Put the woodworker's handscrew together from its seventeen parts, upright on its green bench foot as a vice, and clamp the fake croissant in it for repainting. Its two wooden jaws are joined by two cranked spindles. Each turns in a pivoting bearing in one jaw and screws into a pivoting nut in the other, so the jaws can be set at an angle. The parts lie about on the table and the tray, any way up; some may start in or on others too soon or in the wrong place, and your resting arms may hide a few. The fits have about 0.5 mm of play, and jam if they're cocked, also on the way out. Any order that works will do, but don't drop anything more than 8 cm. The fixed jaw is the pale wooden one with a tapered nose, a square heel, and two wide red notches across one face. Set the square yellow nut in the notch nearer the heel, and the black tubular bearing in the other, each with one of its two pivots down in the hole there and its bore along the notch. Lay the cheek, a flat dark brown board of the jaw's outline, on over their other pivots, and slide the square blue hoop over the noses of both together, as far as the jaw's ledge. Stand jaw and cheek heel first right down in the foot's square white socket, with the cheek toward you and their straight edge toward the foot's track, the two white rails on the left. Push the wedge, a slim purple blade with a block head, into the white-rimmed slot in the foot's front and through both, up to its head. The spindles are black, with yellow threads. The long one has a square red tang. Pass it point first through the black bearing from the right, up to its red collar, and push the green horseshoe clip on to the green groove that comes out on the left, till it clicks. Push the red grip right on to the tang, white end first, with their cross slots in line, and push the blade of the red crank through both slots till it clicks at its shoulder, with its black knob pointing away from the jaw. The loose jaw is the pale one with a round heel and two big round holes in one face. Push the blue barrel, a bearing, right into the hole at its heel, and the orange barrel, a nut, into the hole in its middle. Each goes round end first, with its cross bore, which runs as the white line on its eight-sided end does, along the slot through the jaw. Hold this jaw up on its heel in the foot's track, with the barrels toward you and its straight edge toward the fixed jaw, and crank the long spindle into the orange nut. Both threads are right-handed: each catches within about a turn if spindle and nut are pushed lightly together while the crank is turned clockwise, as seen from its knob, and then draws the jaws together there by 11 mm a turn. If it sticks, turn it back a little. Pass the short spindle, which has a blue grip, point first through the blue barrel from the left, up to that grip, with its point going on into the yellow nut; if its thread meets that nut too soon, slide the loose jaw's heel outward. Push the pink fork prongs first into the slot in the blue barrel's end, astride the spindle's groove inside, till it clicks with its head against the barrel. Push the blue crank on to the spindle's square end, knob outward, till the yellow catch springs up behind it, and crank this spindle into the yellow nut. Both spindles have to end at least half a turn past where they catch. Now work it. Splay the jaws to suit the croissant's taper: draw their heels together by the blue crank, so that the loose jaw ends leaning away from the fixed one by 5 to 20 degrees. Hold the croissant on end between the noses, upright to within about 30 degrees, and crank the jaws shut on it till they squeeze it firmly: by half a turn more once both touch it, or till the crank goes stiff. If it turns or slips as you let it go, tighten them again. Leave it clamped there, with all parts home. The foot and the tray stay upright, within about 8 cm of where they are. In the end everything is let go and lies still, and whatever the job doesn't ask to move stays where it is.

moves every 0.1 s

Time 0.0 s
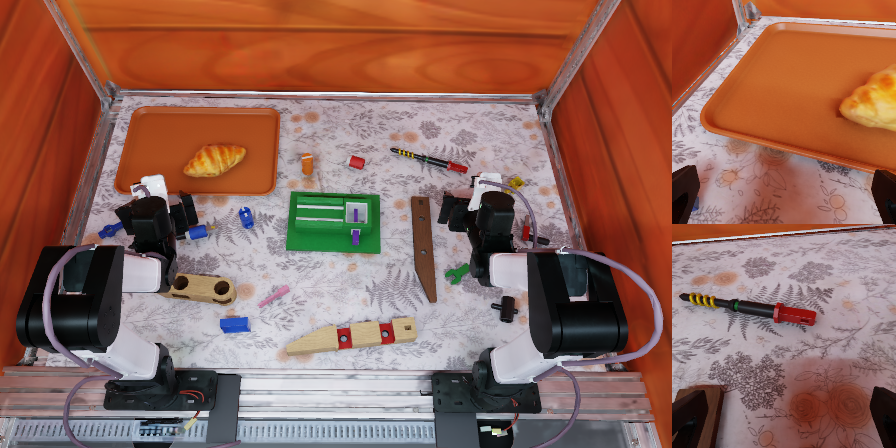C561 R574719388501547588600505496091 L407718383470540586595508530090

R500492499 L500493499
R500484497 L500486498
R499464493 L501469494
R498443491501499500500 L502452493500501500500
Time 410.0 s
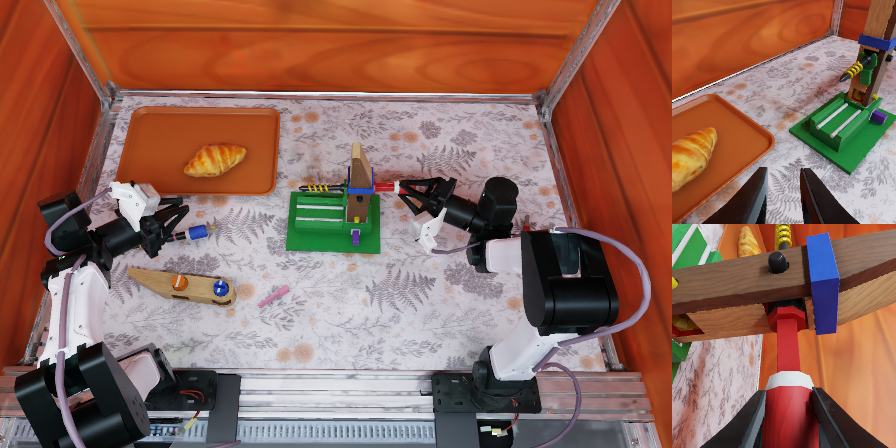C561 R534699379414510550499402519026 L434686360571524566568501427017

R499500497
R498500495500499500490
R497500493
R495500490499497500490
R496500489498498500490
R496499489497498500490
R495499489499498500490
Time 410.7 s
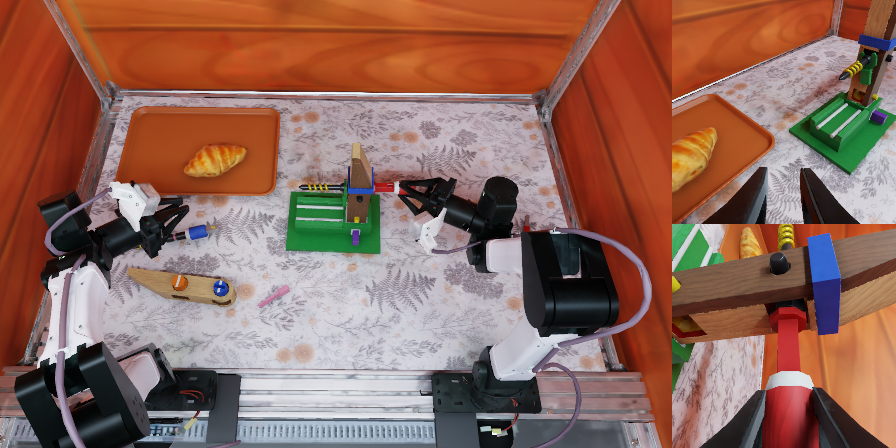C561 R534699379414511550499402521027 L434686360571524566568501427017

R495499489
R494501490503498500490
R493501490504498500490
R492501492501498500490
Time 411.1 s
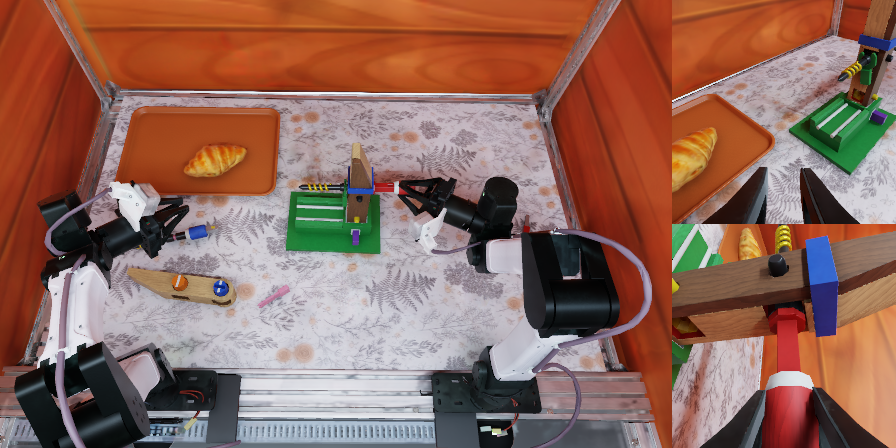C561 R533699379414511549499402520027 L434686360571524566568501427017

R492501494498498500490
R492501494500498500490
R494500495502499500490
R494500496
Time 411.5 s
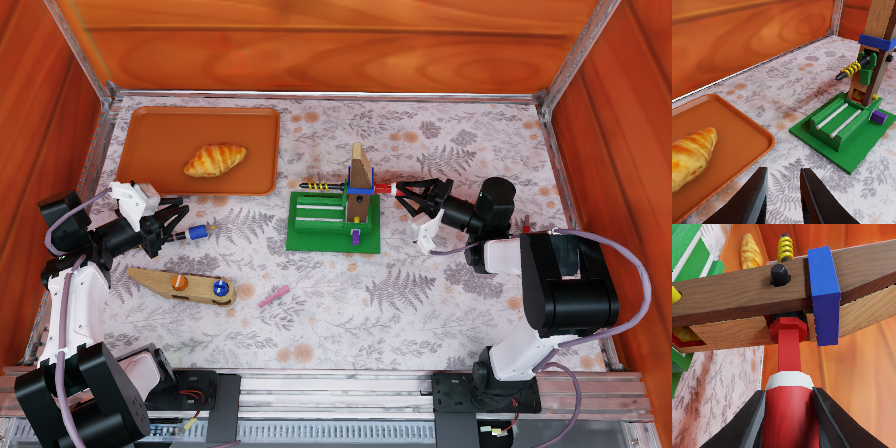C561 R532699378413511548499402520027 L434686360571524566568501427017

R493500496503499500490
R493500497502500500490
R493501498500500500490
R494501497
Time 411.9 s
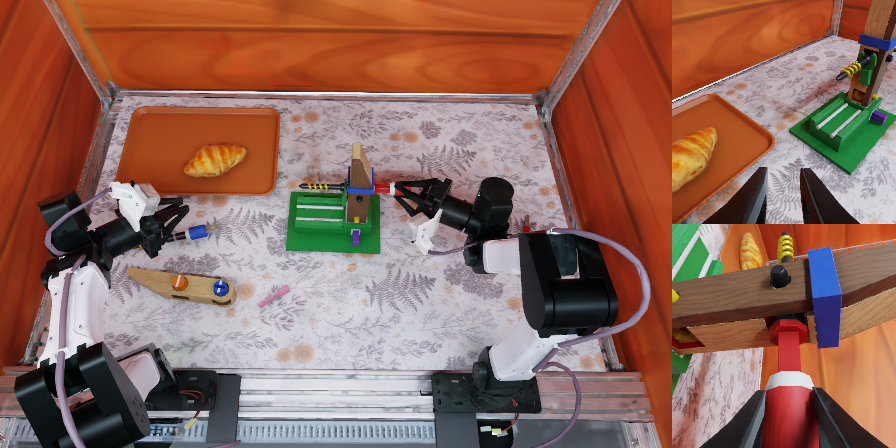C561 R531699378413511548499402520027 L434686360571524566568501427017

R495500497
R496500497
R496500497
R496500497
R496501497
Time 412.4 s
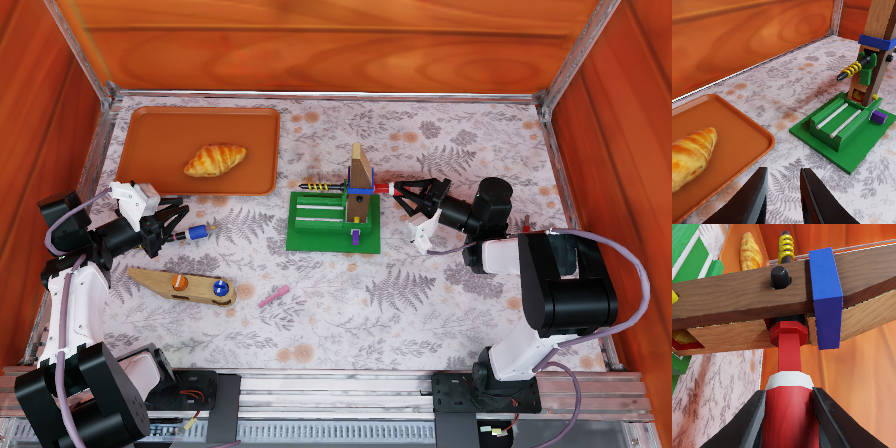C561 R531699378413511549499402520027 L434686360571524566568501427017

R497500497
R498500497
R498500497
R499500497
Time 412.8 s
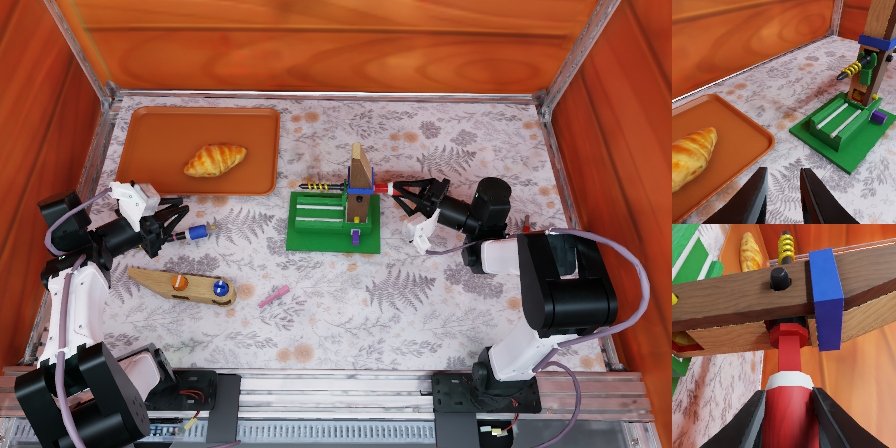C561 R531699378413511549499402520027 L434686360571524566568501427017

R499500497
R499500497
R499500497
R499500497
R499500498
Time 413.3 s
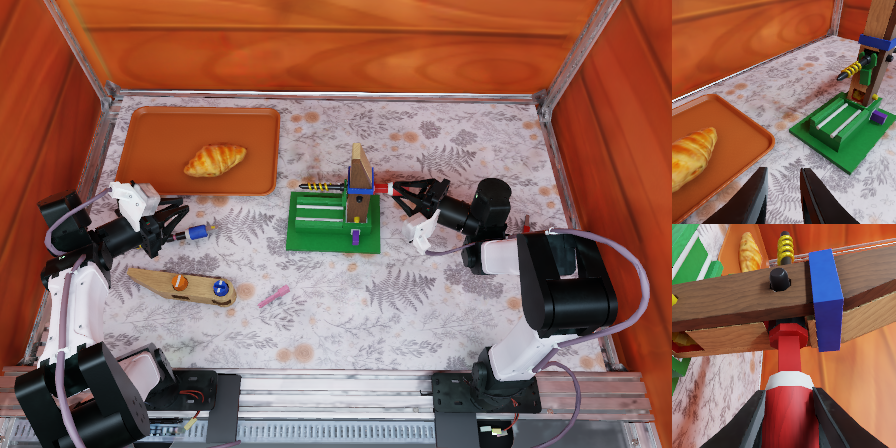C561 R531699378414511549499402520027 L434686360571524566568501427017

R499500498
R499500498
R499500498
R499500498
R499500498
R499500498
R499500498
R499500498
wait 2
R498500499498500501490
R497500500496501501490
R496501500496501500490
R495501500
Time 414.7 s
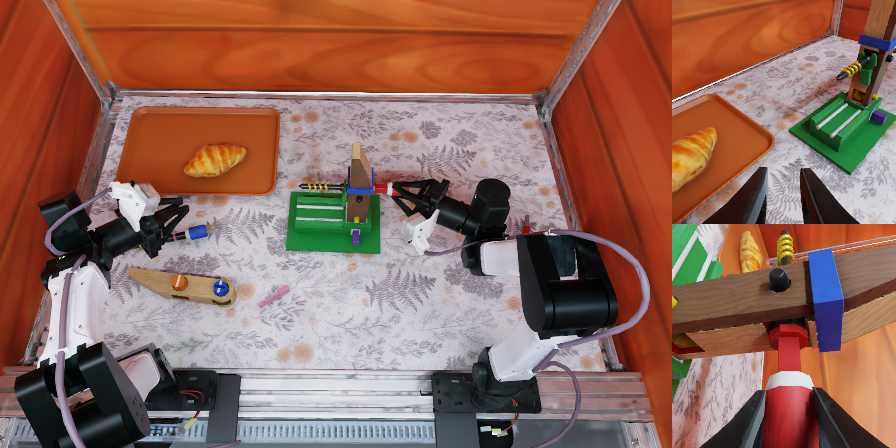C561 R530699378414511550499402521027 L434686360571524566568501427017

R495501499499499499490
R495501499501498498490
R493501499498499497490
R491501500496500497490
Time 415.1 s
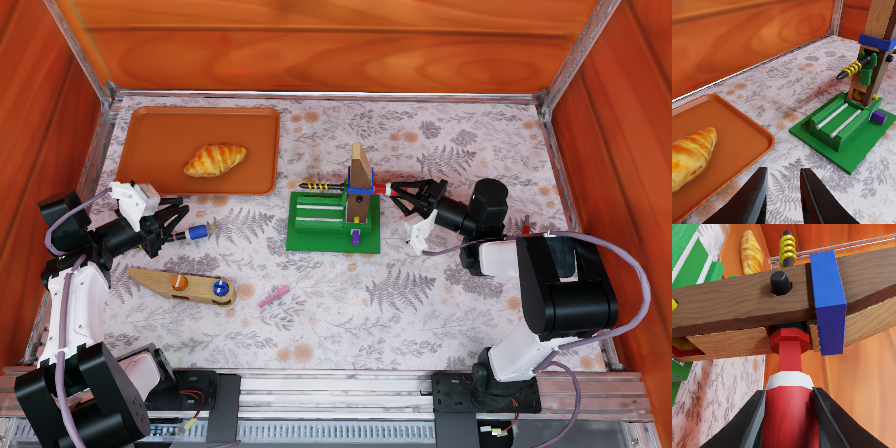C561 R529699378415513551499403522027 L434686360571524566568501427017

R490500500499500498490
R489499501504500499490
R489499501502499501490
R490498501499498502490
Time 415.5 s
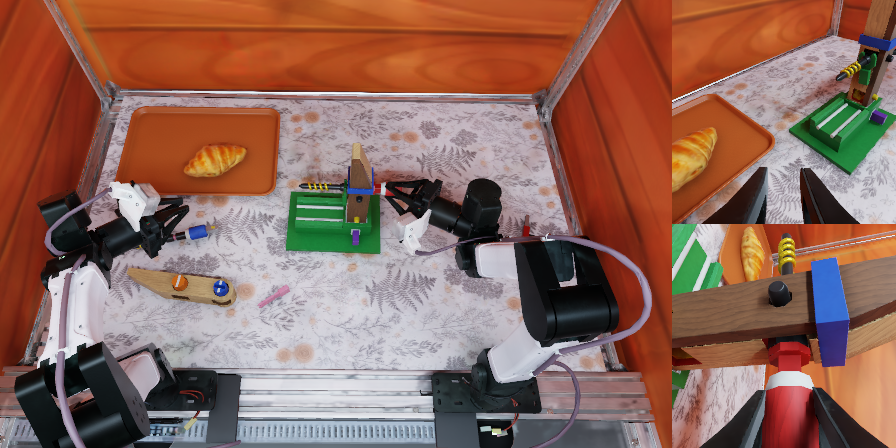C561 R527699378416514552498403522027 L434686360571524566568501427017

R490499501500497502490
R490500501501496502490
R488499501503495501490
R488499501504495500490
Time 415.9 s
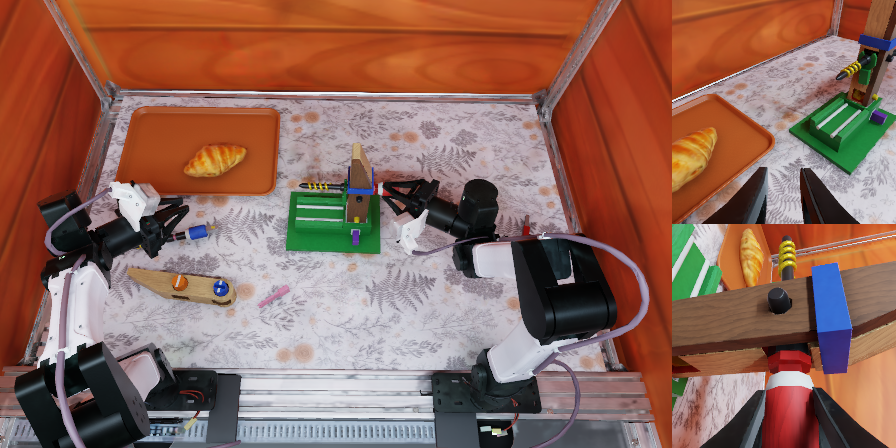C561 R525699378416513552499403522027 L434686360571524566568501427017

R488498502502496500490
R487498502501497500490
R489498502501497500490
R491498502501497500490
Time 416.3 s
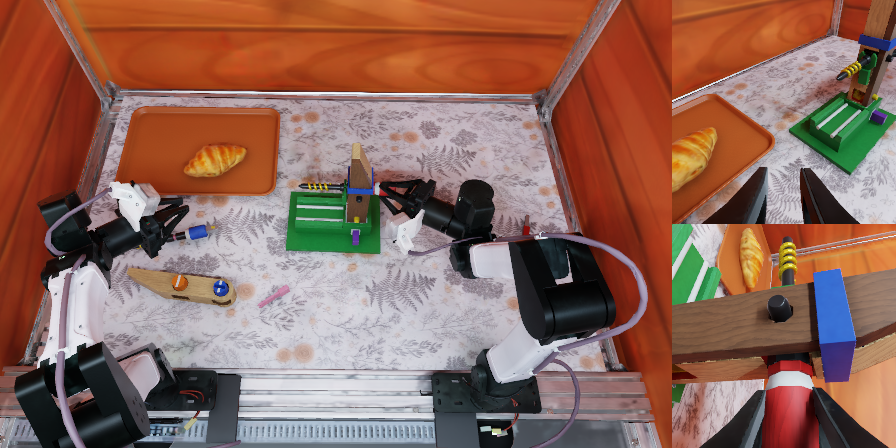C561 R524699378416513553498402522027 L434686360571524566568501427017

R492498501501496500490
R492498501500496500490
R492498501501496500490
R492498501501496500490
R492498501501496500490
R492498501500496500490
R495499501504498500490
R498500500508499500490
R500500500511500500490
R500500500517499499490
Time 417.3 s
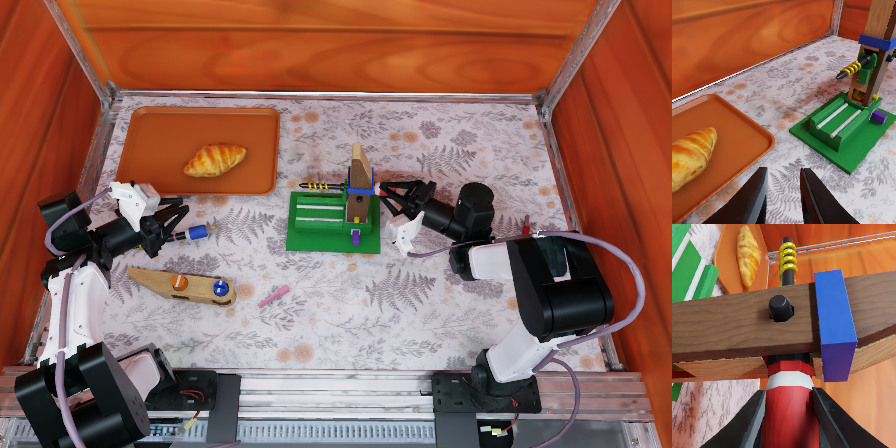C561 R524700378416511554499402518026 L434686360571524566568501427017

R499500500520498499490
R499500500517498498490
R499499500512498498490
R499499500508498498490
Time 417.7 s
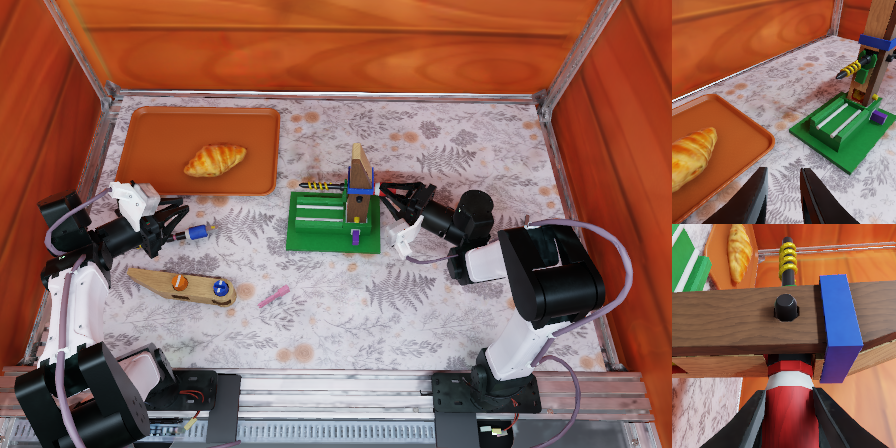C561 R524700378416506554498400508027 L434686360571524566568501427017

R499500500506498499490
R499500500506498499528
R499500500506498499528
R499500501505499499524
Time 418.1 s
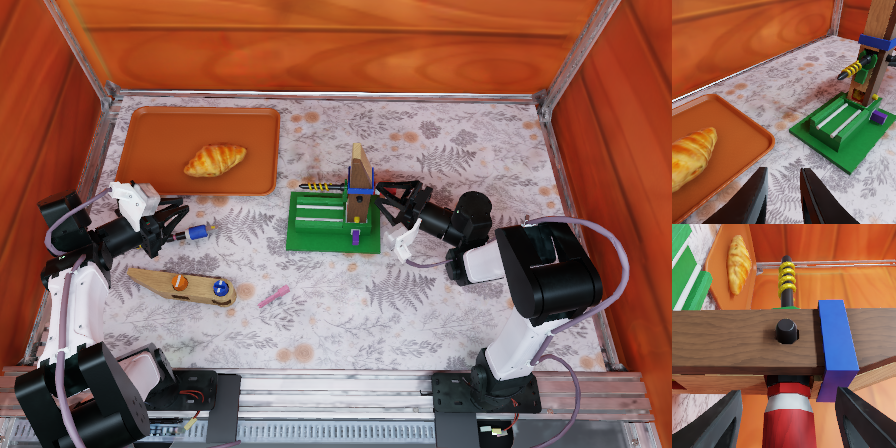C561 R522699376413504549498400503053 L434686360571524566568501427017

R506500508502504499500
R509501511501506500500
R508501511500506500500
R507501510499506500500
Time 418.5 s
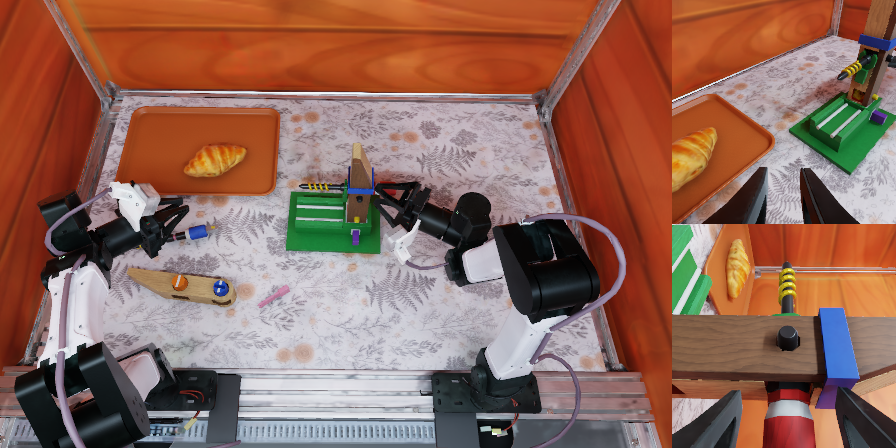C561 R521699376413503548497400501053 L434686360571524566568501427017

R506500509499505500500
R506499508499505500500
R504499506499503500500
R502499504
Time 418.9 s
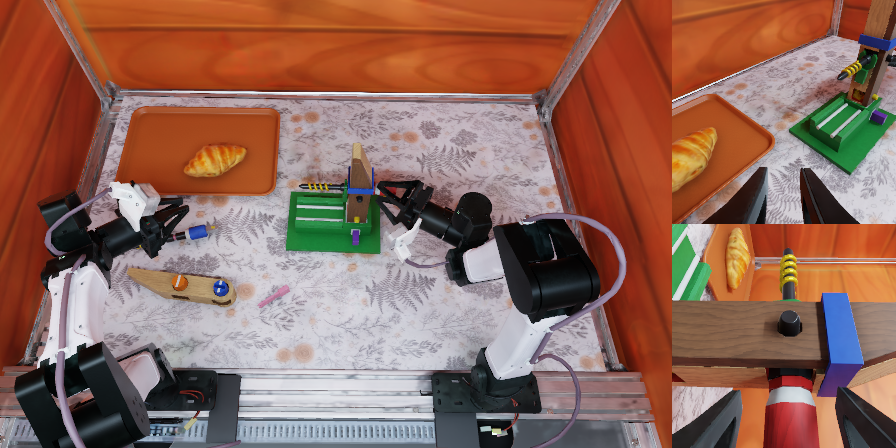C561 R523700377414503552497400501053 L434686360571524566568501427017

R501499502
hold
hold
hold
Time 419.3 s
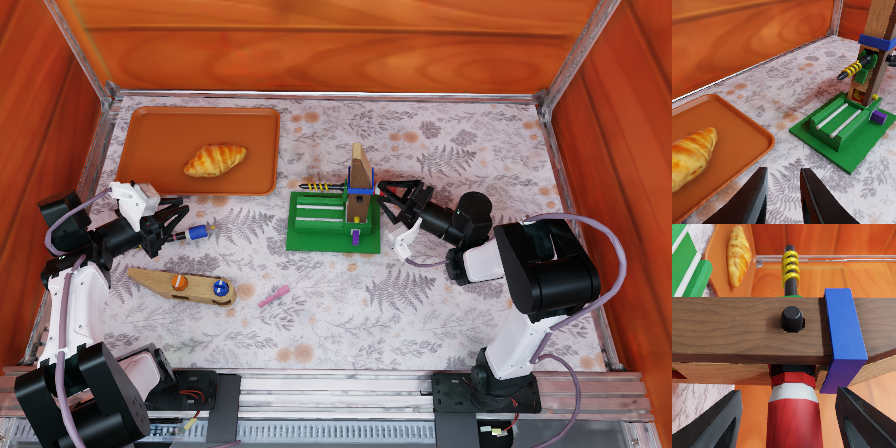C561 R523700378415504552497400502053 L434686360571524566568501427017

R499498500
R499498500
R499498499
R499498499
R504498496
R508498493
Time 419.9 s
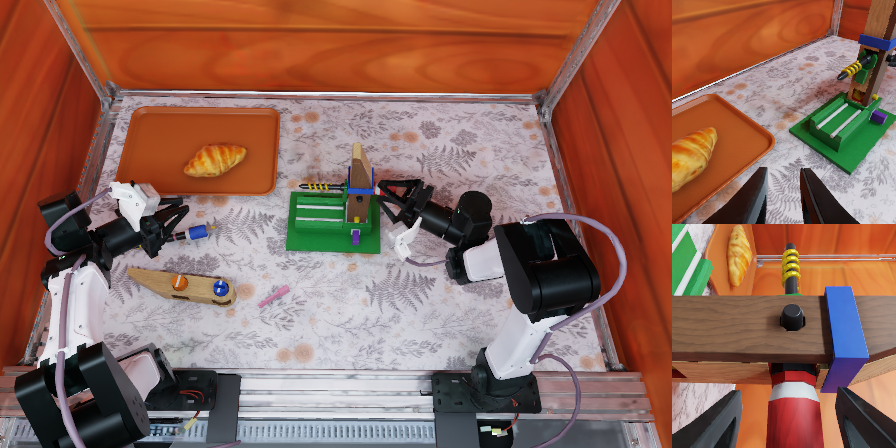C561 R524700378415504553497400503053 L434686360571524566568501427017

R518498487500501501500
R525500481499501501500
R528503478495503504494
R526502480493505507494
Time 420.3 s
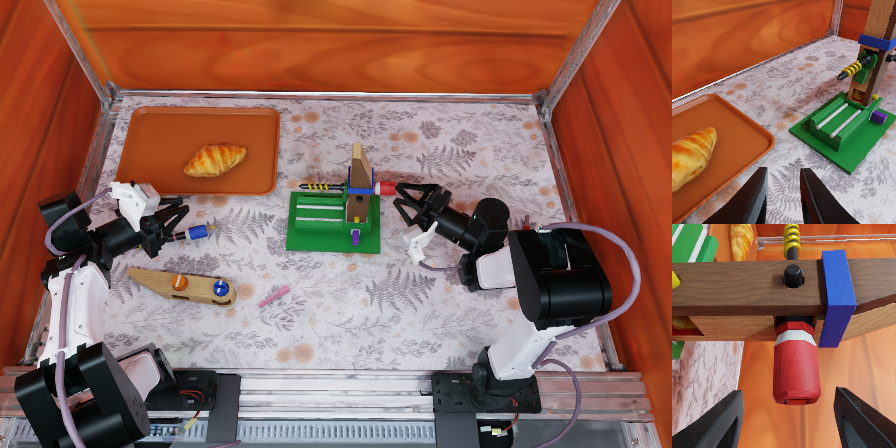C561 R533701376419505559498400506050 L434686360571524566568501427017

R522501483490508510500
R520499487489511512500
R522498491488513514500
R525499495487516515500
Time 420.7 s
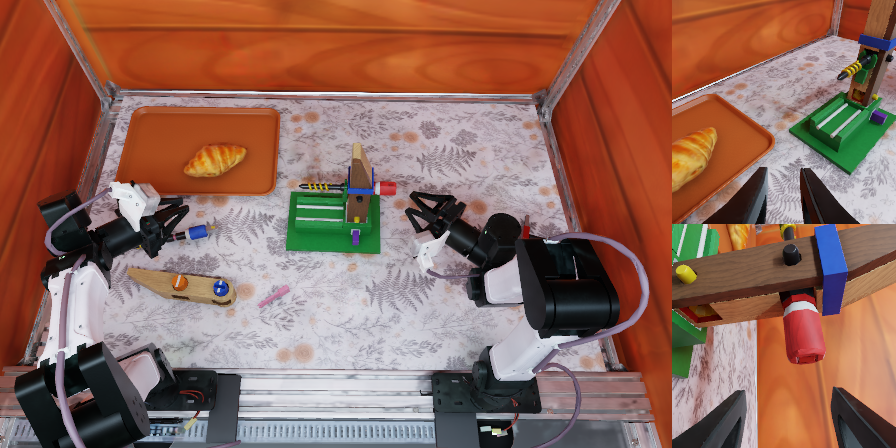C561 R540702373426506567509402518048 L434686360571524566568501427017

R527500497487518515500
R527499497487519515500
R527499498487519515500
R528501498486520515500
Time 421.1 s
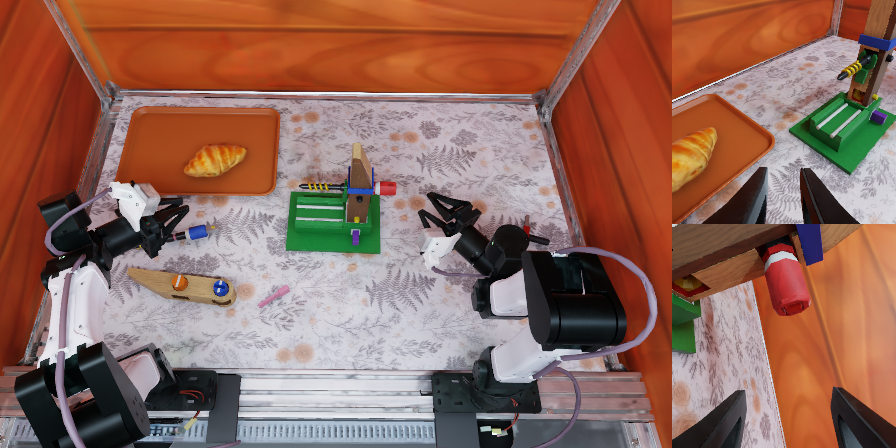C561 R547702373438505578524406526048 L434686360571524566568501427017

R528507498483520516500
R529512497481520516500
R530515497480520516500
R530518496479520516500
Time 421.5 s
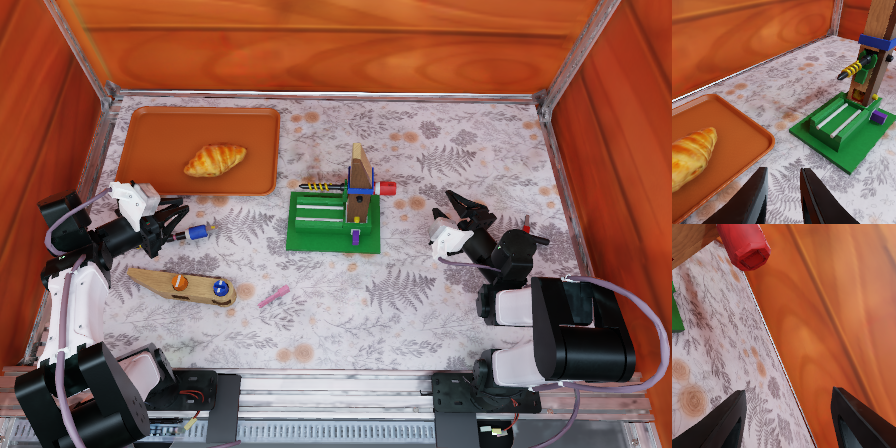C561 R556701373453509588541414530048 L434686360571524566568501427017

R529520495479520516500
R529523494478520516500
R529525494477520517500
R529525494478520517500
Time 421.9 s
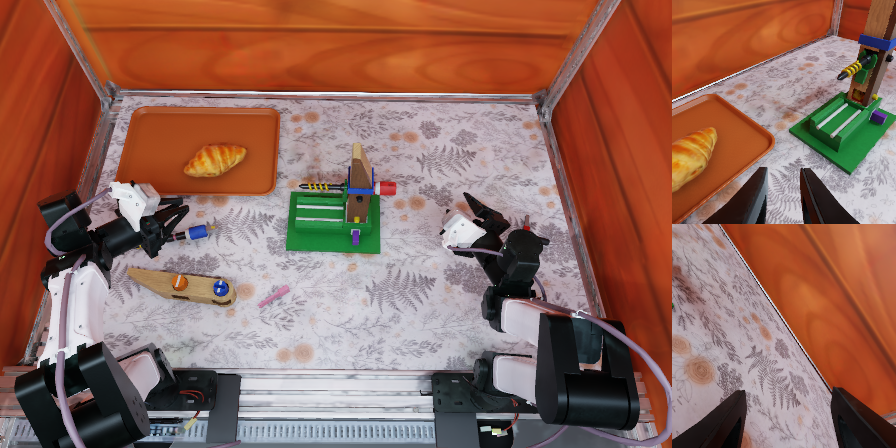C561 R564703373469518593558425534048 L434686360571524566568501427017

R529524495478520517500
R529520496480520516500
R529515498481520516500
R528512499482520516500
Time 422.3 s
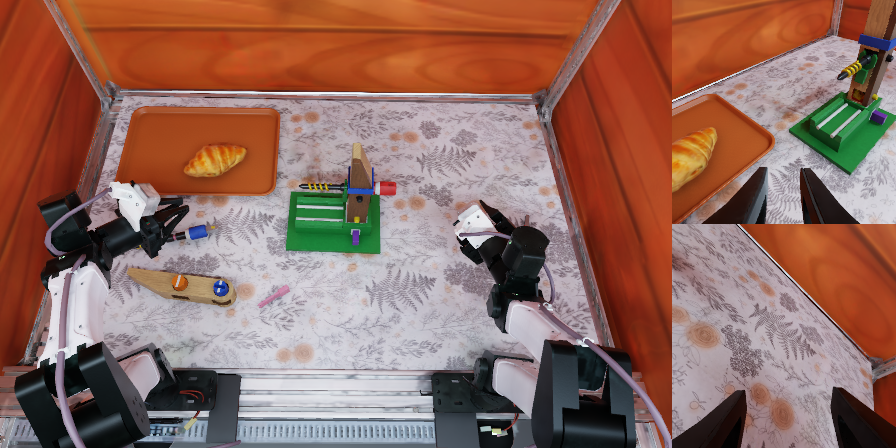C561 R572707372483532593573440533048 L434686360571524566568501427017

R528513498482520516500
R528513497483520516500
R527513496483520515500
R527512496484520515500
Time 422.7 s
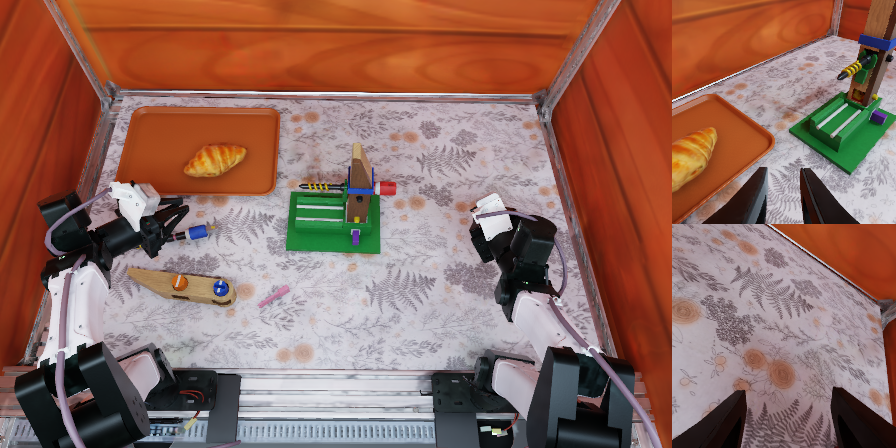C561 R581710371496546589586456527048 L434686360571524566568501427017

R526510496484520515500
R527511496484520515500
R526514495483520516500
R525517495482520516500
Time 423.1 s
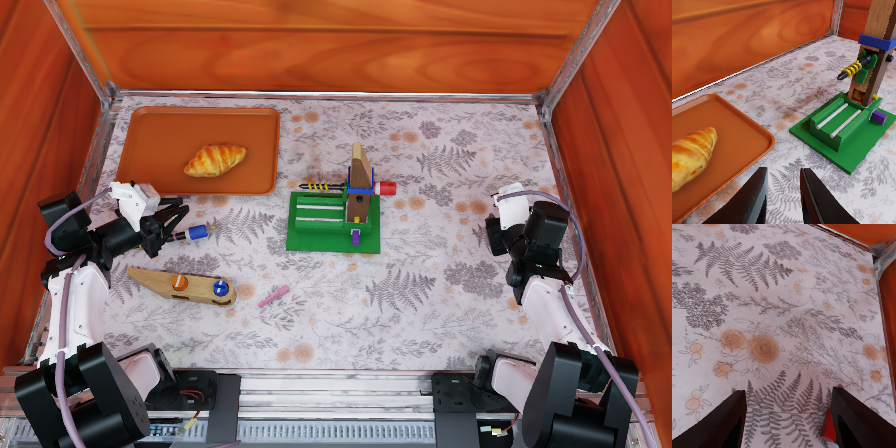C561 R589710371506558581594470514048 L434686360571524566568501427017

R524519494482520516500
R524517494482520515500
R524517493483520515500
R524516493483520515500
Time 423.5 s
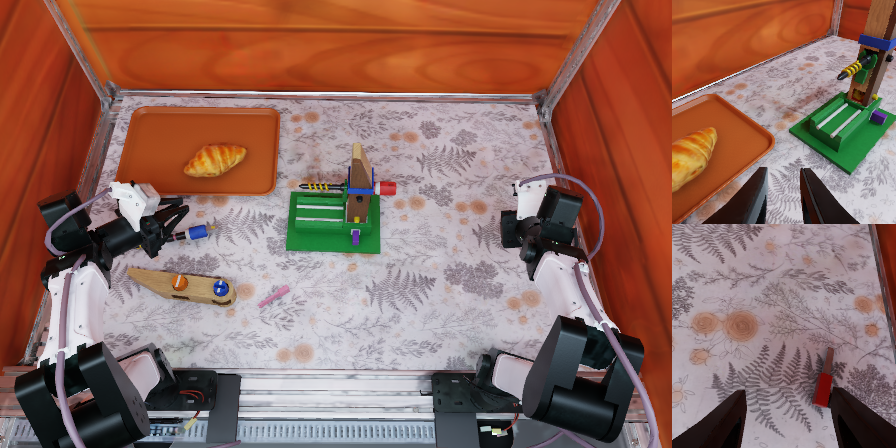C561 R597712371513571569599483499048 L434686360571524566568501427017

R523517493483520515500
R523517492482520515500
R522518492483520515500
R521519492483519515500
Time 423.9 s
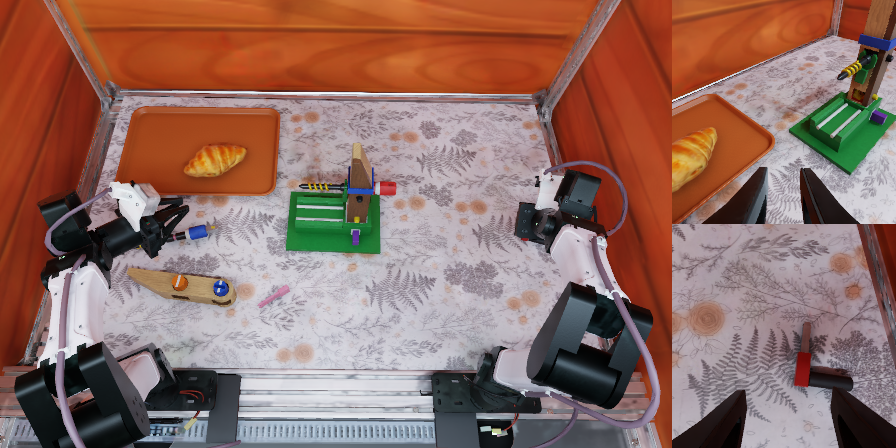C561 R606714371515582556598494482048 L434686360571524566568501427017

R512517492487514511500
R507519495490510508500
R503520496492507506500
R504520500494506506500
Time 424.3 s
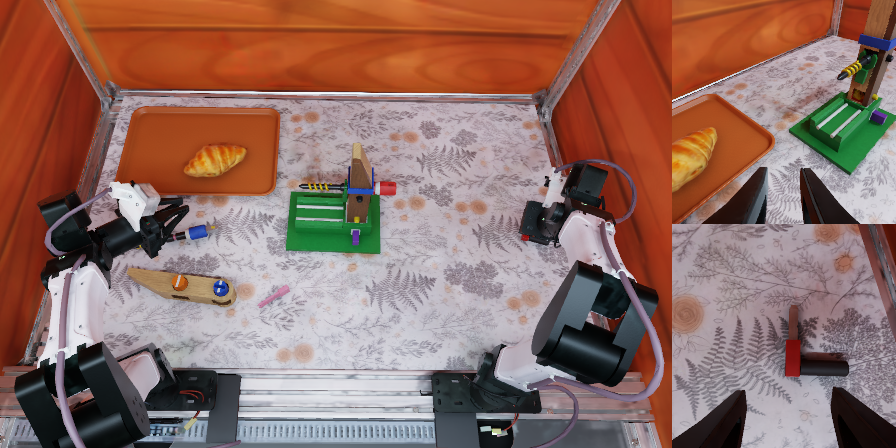C561 R609718370514587547596499473048 L434686360571524566568501427017

R506518502495506505500
R505514502496505503500
R503512503497503503500
R502513503498502502500
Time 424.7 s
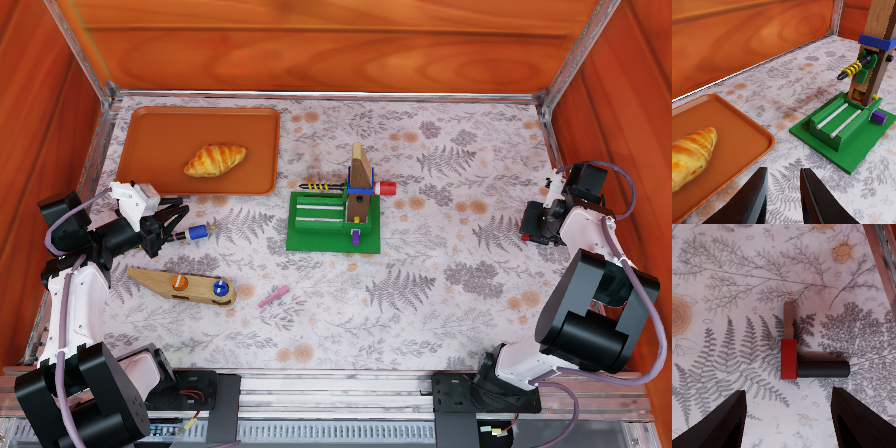C561 R610721370513589544596500471048 L434686360571524566568501427017

R502514504498502502500
R502514505
R503511505
R503508506
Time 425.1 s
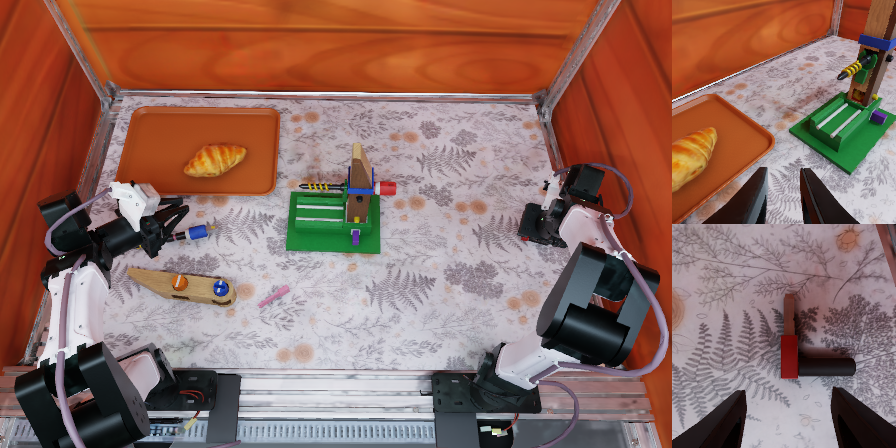C561 R610723370512590541596501470048 L434686360571524566568501427017

R503505506
R503505506
R503505506
R503505506
R502504505
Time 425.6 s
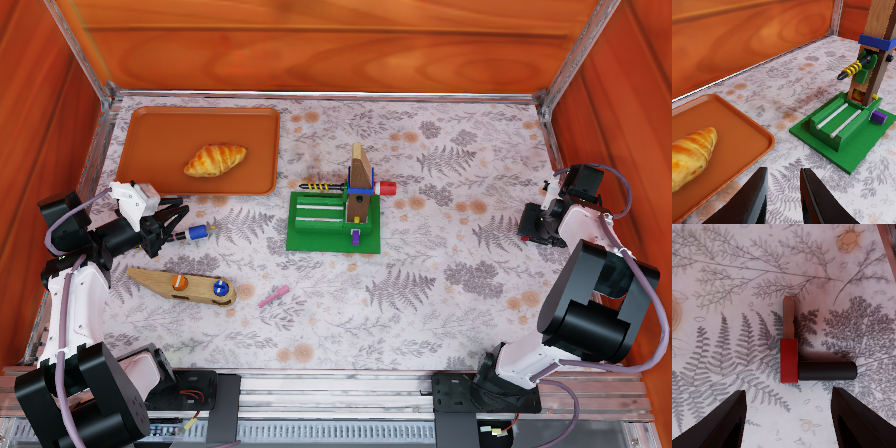C561 R610724370512590541595501470048 L434686360571524566568501427016

R502501503
R501499502
hold
hold
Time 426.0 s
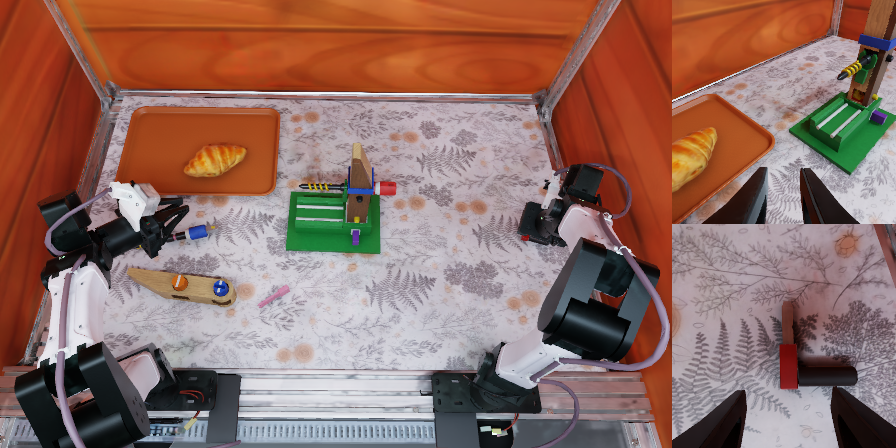C561 R610724371512590542595501469048 L434686360571524566568501427016

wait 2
R501506502
R502512504
R502519507
R502522508
R502519506
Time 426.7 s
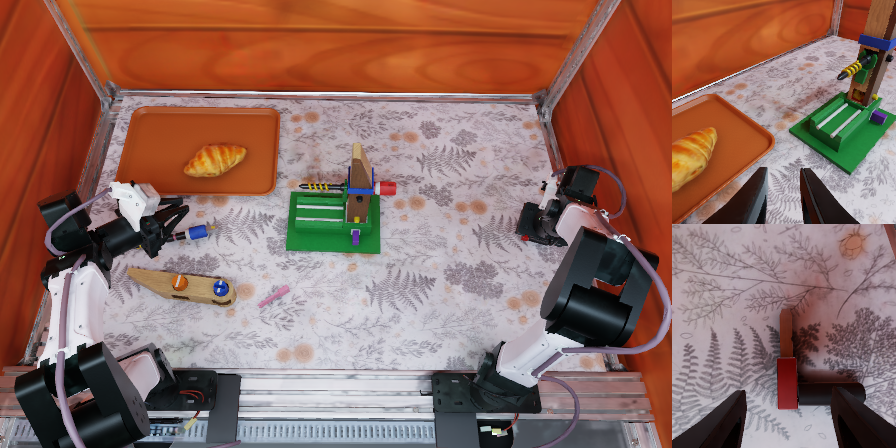C561 R611729374512590542595502469048 L434686360571524566568501427016

R501517505
R500514504
R499514502
R498514501
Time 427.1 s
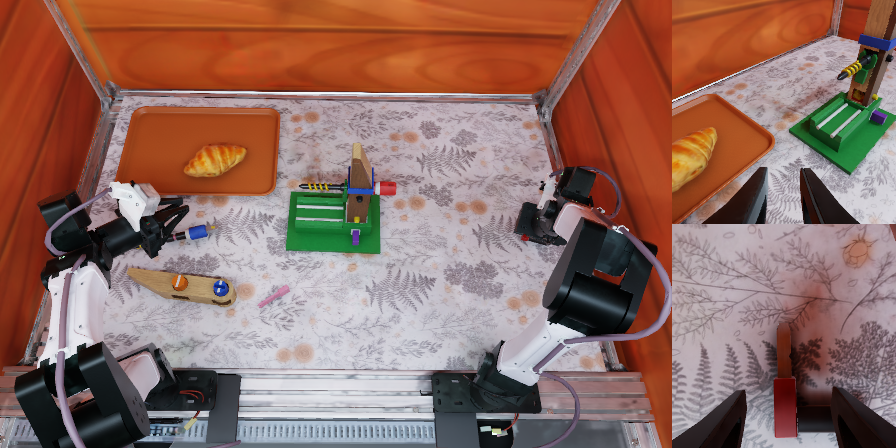C561 R612732376513589543595502469048 L434686360571524566568501427016

R498512499
R498512499
R498513499
R497513499
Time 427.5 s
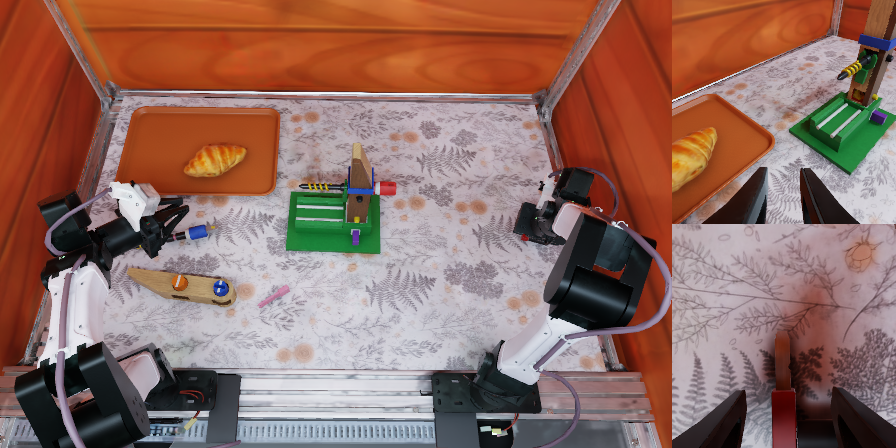C561 R613735377513589543595502468048 L434686360571524566568501427016

R497511498
R496508497
R496506496
R496506496
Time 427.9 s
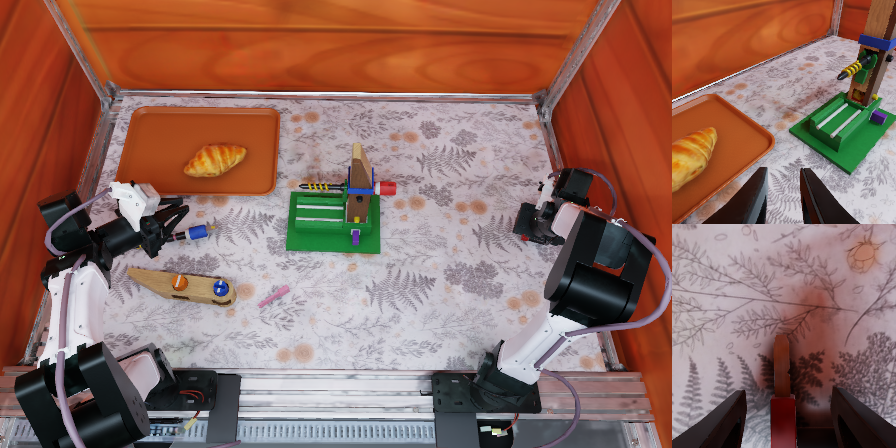C561 R613735378513589544595502468048 L434686360571524566568501427016

R496506495
R496507495
R497506495
R497507494
R497506495
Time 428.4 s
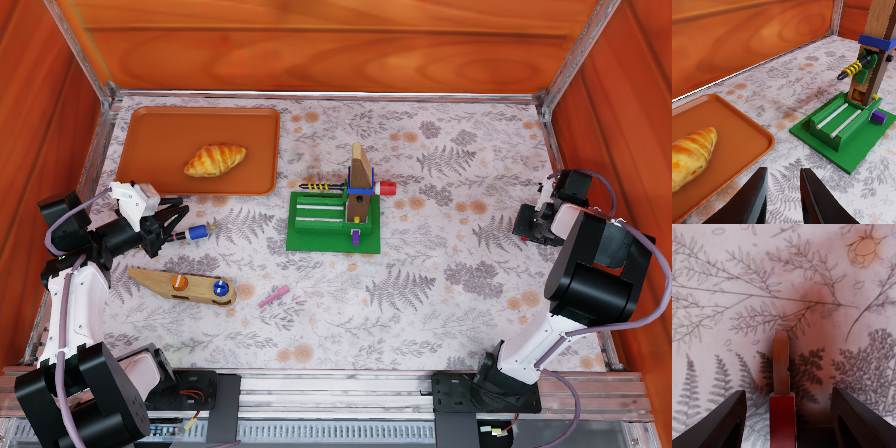C561 R613736377513589543595501468048 L434686360571524566568501427016

R498504497
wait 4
R498500500
R497500500
R497500500
R497500500
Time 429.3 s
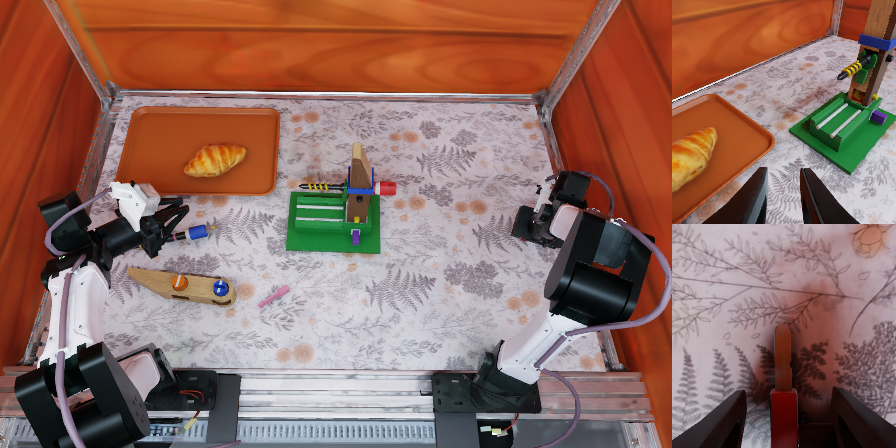C561 R612737376513590542595501468048 L434686360571524566568501427016

R497500500
R498499500
R498499500
hold
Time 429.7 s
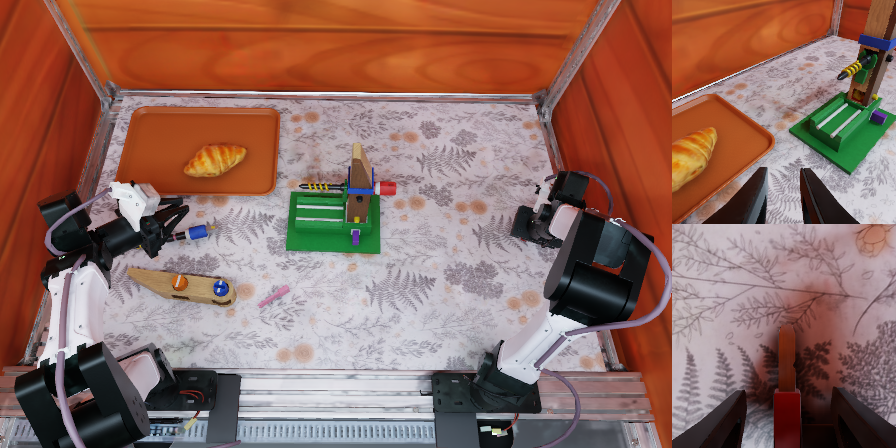C561 R612737376513590542595501468048 L434686360571524566568501427016

R499499499500499500460
R499499499500499500460
R500499500500499500472
R499499500500499500487
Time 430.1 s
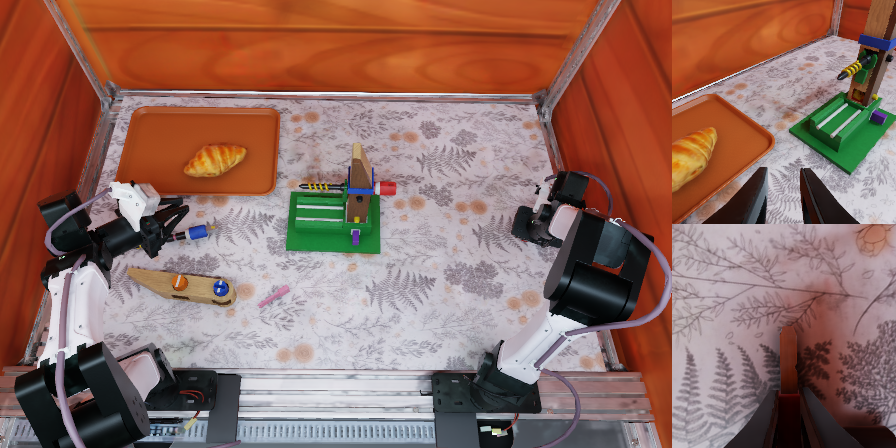C561 R612737376513590542595501468013 L434686360571524566568501427016

R500499499500499500487
R500499500500499500487
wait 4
R500494500
R500490499
R499478499
R499466499
R490459501
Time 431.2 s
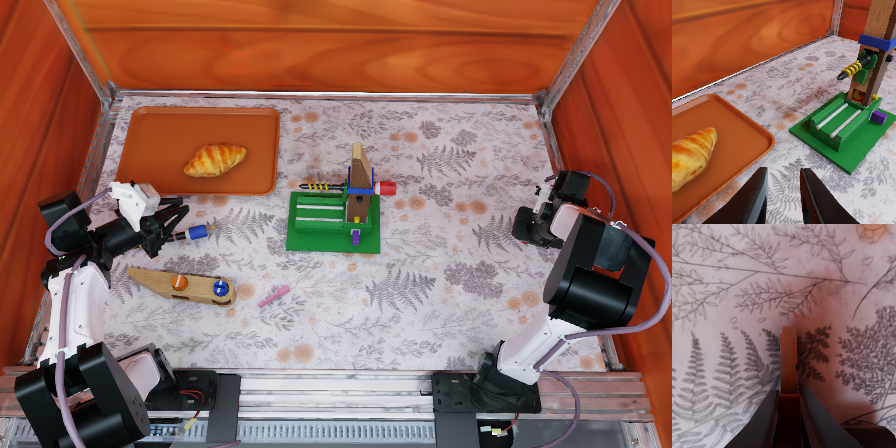C561 R611736374512591540595501468013 L434686360571524566568501427016

R481457503503501499490
R467470499
R461482495501503500490
R460491491500505501490
